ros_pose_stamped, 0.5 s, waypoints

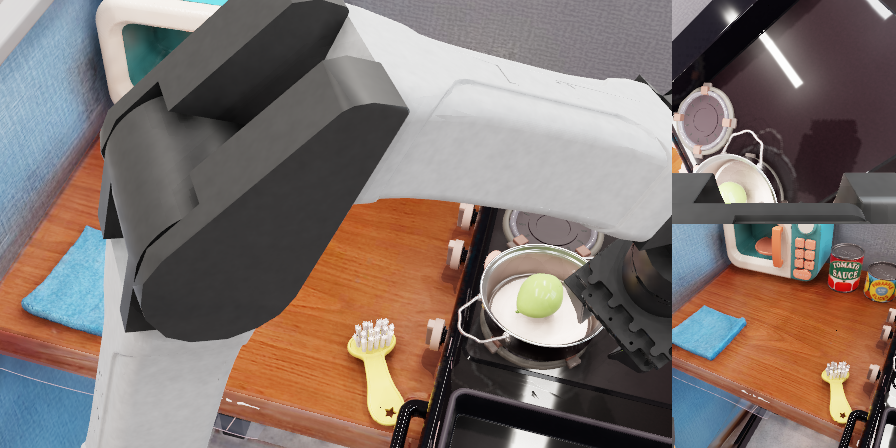R 273 -268 98, 50 -3 -87, -54 -79 -28, 30. Camera -166 -204 659, 64 21 -74, 31 -95 0
pose: {position: {x: 0.2729, y: -0.2675, z: 0.0984}, orientation: {x: -0.914, y: 0.315, z: -0.247, w: 0.069}}
gripper: {position: 0.0300}

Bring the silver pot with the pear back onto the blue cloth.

pose: {position: {x: 0.2702, y: -0.2572, z: 0.0851}, orientation: {x: -0.916, y: 0.320, z: -0.230, w: 0.072}}
gripper: {position: 0.0299}
